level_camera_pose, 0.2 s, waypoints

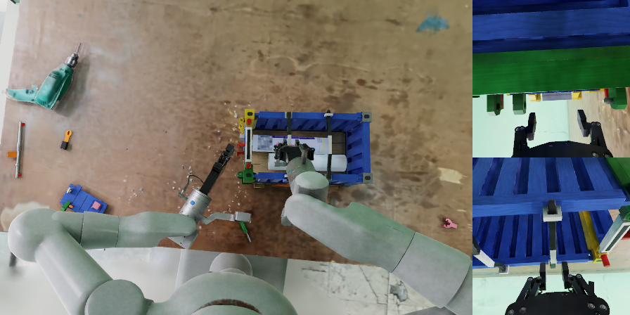R 131 893 136, 1 86 51, -100 -1 2, 21. L -20 1031 139, 51 0 86, 1 100 0, 59. Camera 1150, 0 99 12, 100 0 0
R533723284501586551400499502021 L495758285551500586501600500059

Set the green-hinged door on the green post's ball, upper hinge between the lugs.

R533723284501586551400499502022 L494758283551500586501600500060
